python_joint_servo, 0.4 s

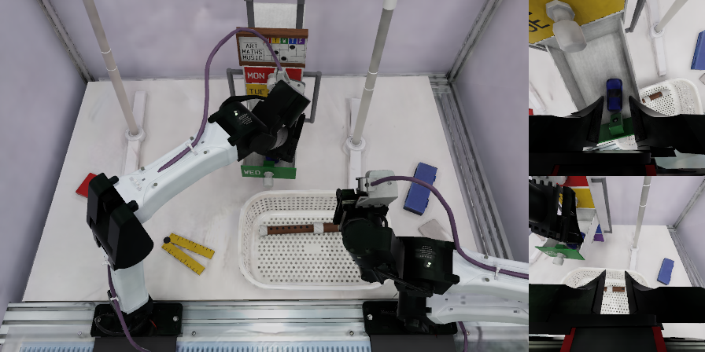R joints 76 41 36 -20 70 26, 197 -157 249, 99 7 -15, 7 -100 -4, 36. L joints -51 106 105 -52 -20 -22, 328 -16 227, 63 -21 -75, -35 -94 -3, 48. Camera -175 0 944, 51 2 -86, 0 -100 -2
right.servo_j([1.335, 0.718, 0.630, -0.343, 1.223, 0.452])
right.gripper.move(0.036)
left.servo_j([-0.883, 1.844, 1.839, -0.911, -0.358, -0.382])
left.gripper.move(0.048)

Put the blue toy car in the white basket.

left.servo_j([-0.876, 1.795, 1.734, -0.814, -0.364, -0.368])
